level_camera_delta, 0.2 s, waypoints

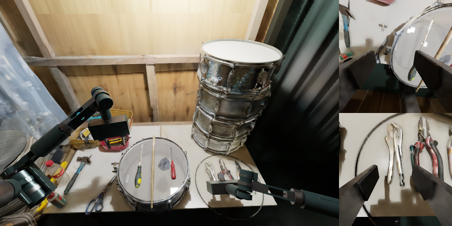R 252 777 368, -3 84 55, 100 0 5, 55. L -255 561 452, 0 100 0, 97 0 23, 60. Base. Camera 834, 0 63 78, 100 0 0

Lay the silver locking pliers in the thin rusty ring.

R513454497500500500499 L500500500500500500499 B500500500
